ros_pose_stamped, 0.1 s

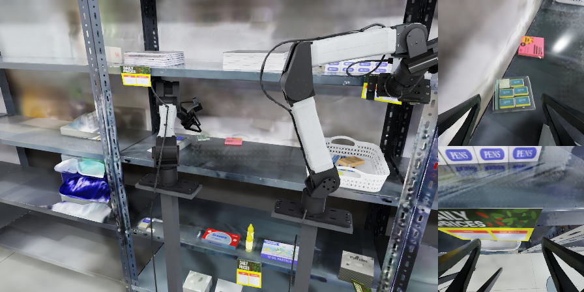R 195 -399 319, 83 1 -55, 1 -100 0, 98. L 519 359 63, 37 -66 -65, -89 -46 -4, 97. Camera -729 -228 473, 88 33 -35, 36 -93 1
right_pose: {position: {x: 0.1946, y: -0.3986, z: 0.3193}, orientation: {x: -0.882, y: -0.005, z: -0.472, w: 0.002}}
right_gripper: {position: 0.0982}
left_pose: {position: {x: 0.5193, y: 0.3593, z: 0.0631}, orientation: {x: 0.771, y: -0.481, z: 0.365, w: 0.202}}
left_gripper: {position: 0.0971}

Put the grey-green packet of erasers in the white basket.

right_pose: {position: {x: 0.1946, y: -0.3986, z: 0.3194}, orientation: {x: -0.882, y: -0.005, z: -0.472, w: 0.002}}
left_pose: {position: {x: 0.5145, y: 0.3565, z: 0.0489}, orientation: {x: 0.782, y: -0.464, z: 0.353, w: 0.223}}
left_gripper: {position: 0.0982}
